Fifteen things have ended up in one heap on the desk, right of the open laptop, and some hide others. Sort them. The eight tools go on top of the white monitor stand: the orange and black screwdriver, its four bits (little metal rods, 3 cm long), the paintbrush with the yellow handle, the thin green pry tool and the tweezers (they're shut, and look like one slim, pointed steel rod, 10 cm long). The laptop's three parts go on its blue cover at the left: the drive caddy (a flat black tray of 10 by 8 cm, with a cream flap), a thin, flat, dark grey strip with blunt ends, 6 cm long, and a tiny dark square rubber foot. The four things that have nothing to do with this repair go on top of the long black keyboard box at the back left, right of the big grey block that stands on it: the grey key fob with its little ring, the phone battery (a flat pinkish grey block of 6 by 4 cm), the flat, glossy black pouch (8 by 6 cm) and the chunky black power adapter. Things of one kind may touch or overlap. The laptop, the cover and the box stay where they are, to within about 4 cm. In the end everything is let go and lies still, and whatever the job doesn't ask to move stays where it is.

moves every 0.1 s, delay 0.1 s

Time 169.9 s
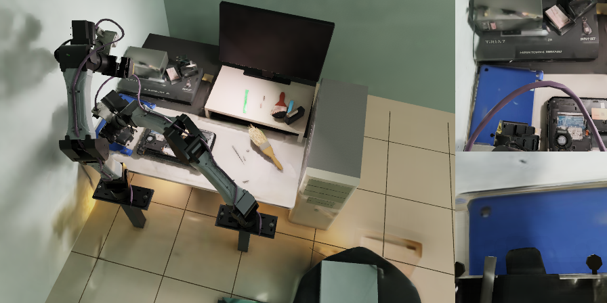C560 R388806454441578522537502593082 L413730464516578560597498477094

R494518505500501497490
R495516505
R493516507
R493517507
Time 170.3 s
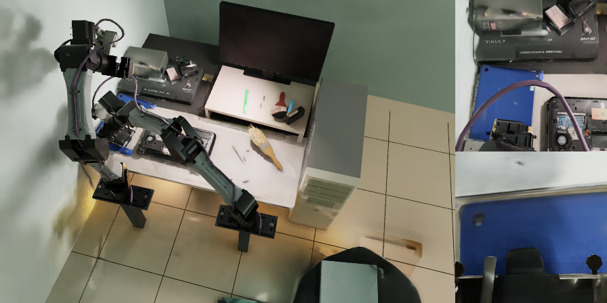C560 R386809455442579521537502593082 L413730464516578560597498477094

R496516505
R498516503
R498515503
R498515503
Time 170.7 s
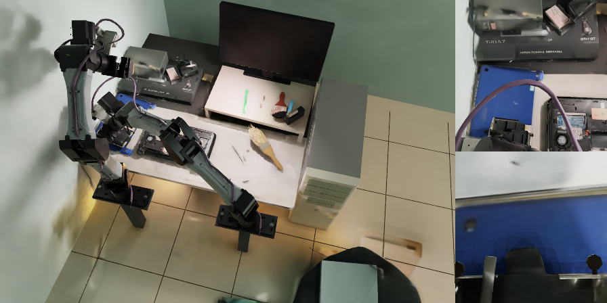C560 R384812456442579521537502593082 L413730464516578560597498477094

R497516504
R497514504
R497511504
R497508504
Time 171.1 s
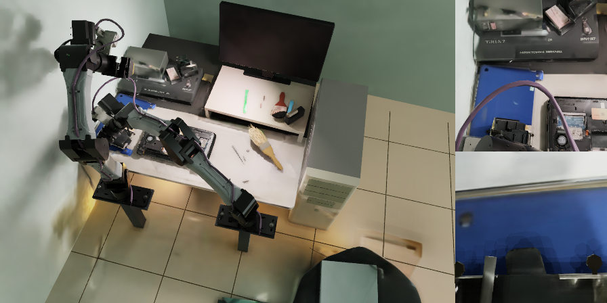C560 R385814455443580520537503593082 L413730464516578560597498477094

R497505504
R497505504
R497505504
R497506504
R497506504
R497505504
R497506504
R497505504
R497506504
R497506504
R497506505
R497505505
R497505505
R497506505
R497506505
R497505504
R497505504
R497506504
R497506505
R498506505
R497505505
R497506505
R497505505502502500514
R497505504502502500513
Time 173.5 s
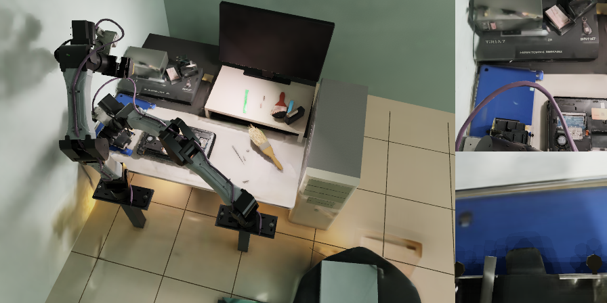C560 R384815455443580520536503593083 L413730464516578560597498477094

R497506505502502500512
R498507504
R498506504
R498506505
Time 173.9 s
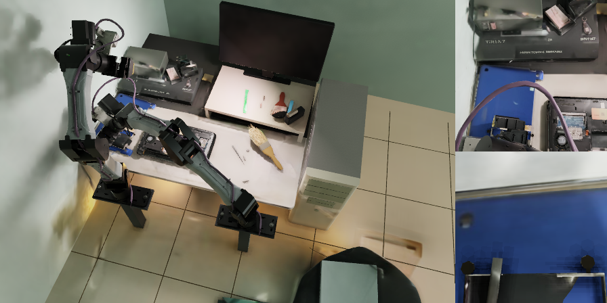C560 R384815455443580520536503593093 L413730464516578560597498477094

R500499504
R501491503
R510483498
R519474494501503499500
R531469491500504499500
R535461495501505501500
R538463499501507501460
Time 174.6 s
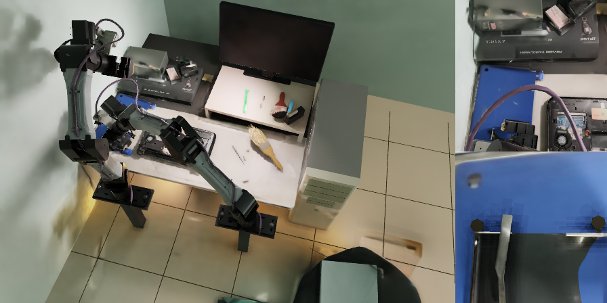C560 R391814451448584517537504593093 L413730464516578560597498477094

R540471504501508501460
R543481506499509499460
R546487505498509498471
R545488503498509498480
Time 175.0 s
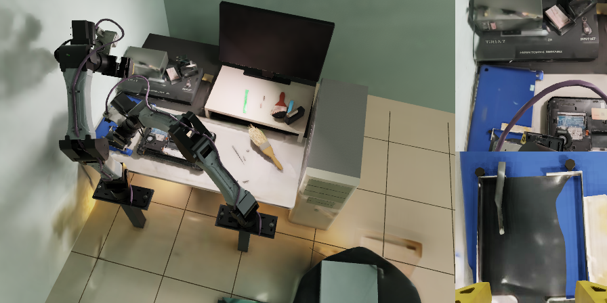C560 R403808449450585517542506591039 L413730464516578560597498477094

R546486500498509498495
R545484500498509498500
R545484500498509498500
R547487499498509497500
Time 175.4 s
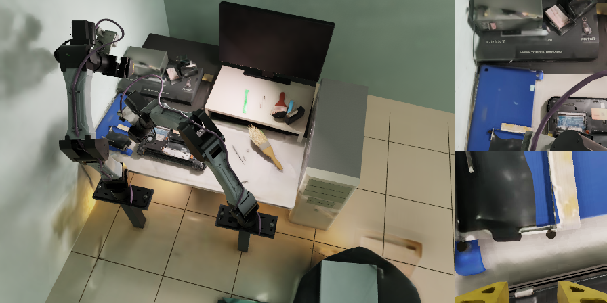C560 R417807448455588517548508587026 L413730464516578560597498477094

R549491497497509496500
R549492496496509496500
R549492496496509495500
R549492495496508495500
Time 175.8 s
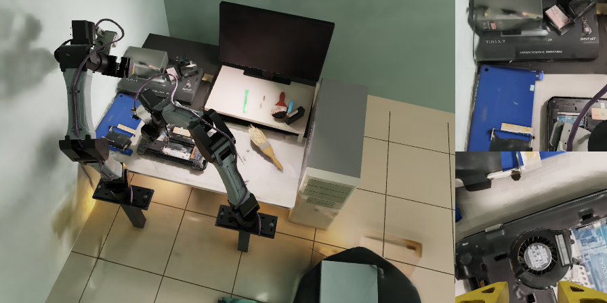C560 R431805447460590517555509583026 L413730464516578560597498477094

R550493494496508495500
R551494493497508495500
R551495492497508495500
R550495492497507494500
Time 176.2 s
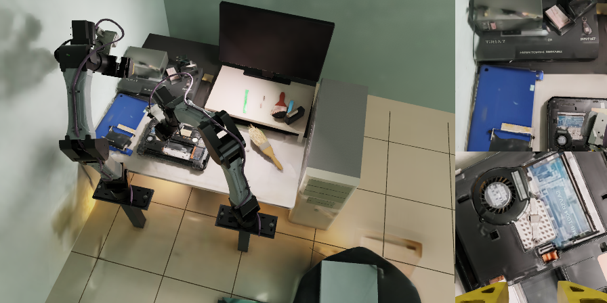C560 R445803446465592516563511577026 L413730464516578560597498477094

R550495492497507494500
R550496492497507493500
R552497491497507493500
R552497490497507493500
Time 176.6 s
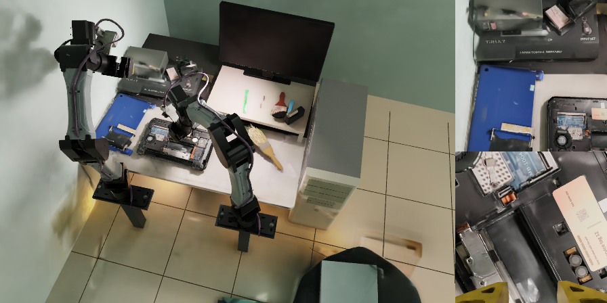C560 R458802444469594515569511572026 L413730464516578560597498477094

R553497490497507492500
R553498490497506492500
R552498489497506492500
R552499488496506492500
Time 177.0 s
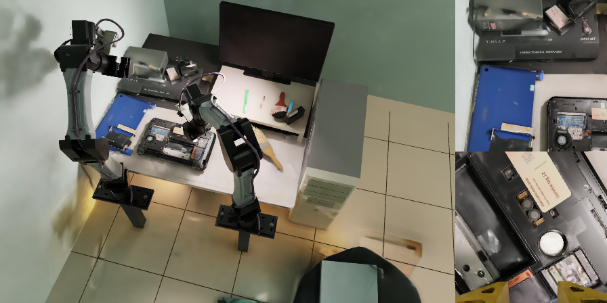C560 R473801443474596514575510565026 L413730464516578560597498477094

R552499488496506491500
R552499488496506491500
R552499486496506491500
R552500485496506491500
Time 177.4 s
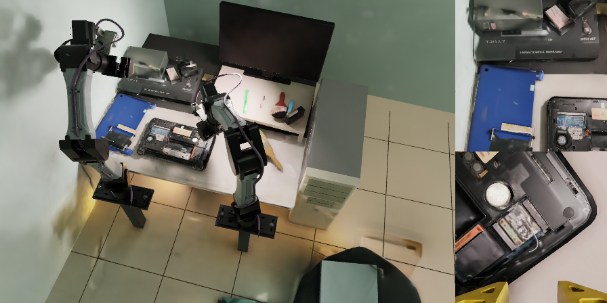C560 R487800442480597513580508559026 L413730464516578560597498477094

R552501485496505491500
R550507485496505492500
R546512485496504492500
R534512486497503493500
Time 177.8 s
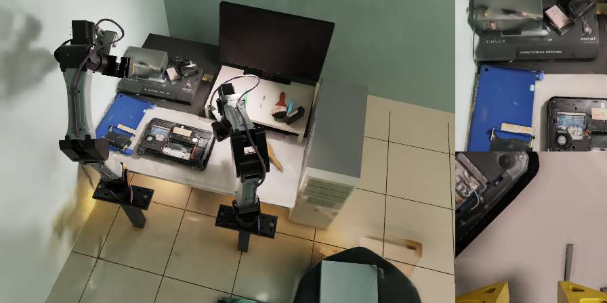C560 R501800441486598512585505552026 L413730464516578560597498477094

R524515489498501494500
R518515492500500495500
R516516495500501496500
R515515496501501496500
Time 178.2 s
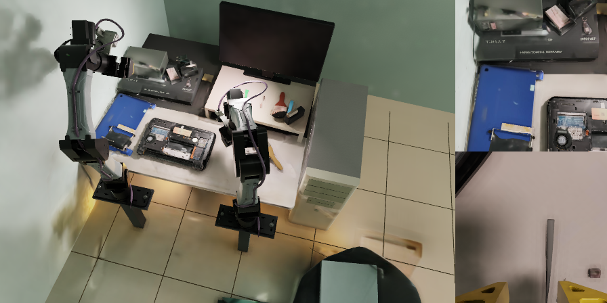C560 R507805438490599509587504550026 L413730464516578560597498477094

R512511498501501497500
R510511497500500497500
R509511497500500497500
R508513497499500497500
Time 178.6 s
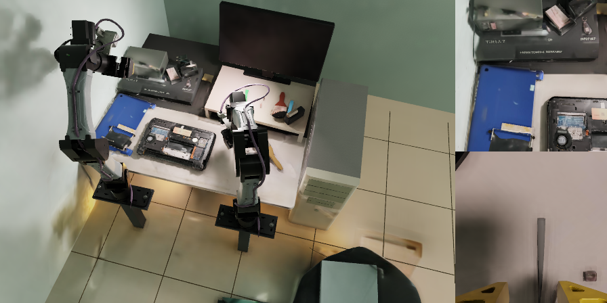C560 R509808438490599511587503549026 L413730464516578560597498477094

R508515495498501497500
R508515495498501497500
R508514495498501497500
R508512494498501497500
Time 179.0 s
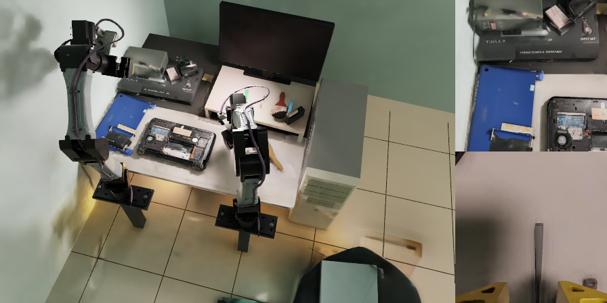C560 R509810438490599512587502550026 L413730464516578560597498477094

R507509495498501497500
R507508494497501497500
R507508494497501497500
R507508493497501497500
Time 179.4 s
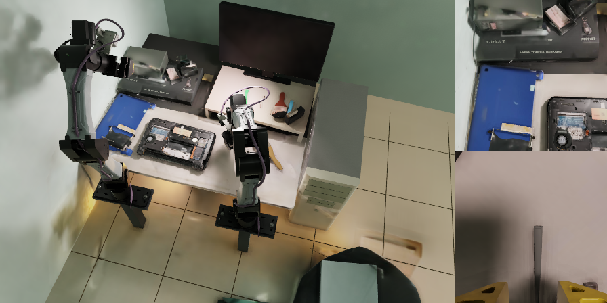C560 R509811439490599513587502550026 L413730464516578560597498477094

R507508493497501497500
R507508493497501497500
R507508493496501497500
R507508493496501497500
R507507493497501497500
R506505494497501498500
R506505494497500498500
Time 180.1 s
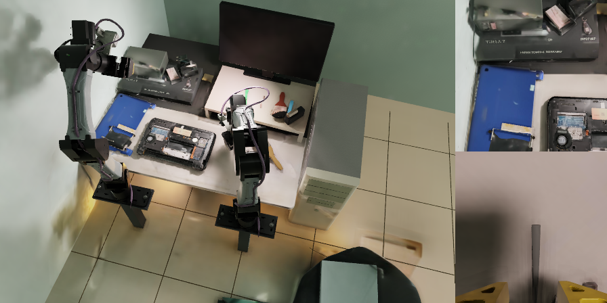C560 R510811438491599512587501549026 L413730464516578560597498477094

R505504495
R505504495
R504504495
R504504495
R504504495
R504504495
R504504495
R504503495
R503503495
